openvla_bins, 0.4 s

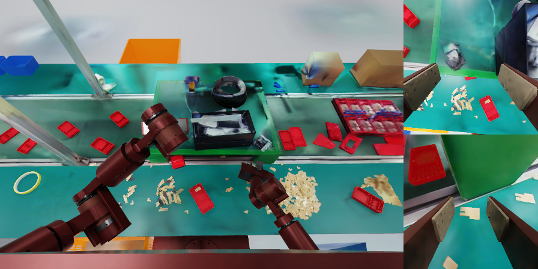R 260 151 835, 28 -22 93, 92 33 -20, 40. L -117 -4 669, -4 14 99, 100 -8 5, 74. Base. Head 0 57. Camera 798, 0 -54 -84

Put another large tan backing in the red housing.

127 128 128 128 128 128 61 128 128 128 128 128 128 255 128 128 128 128 128
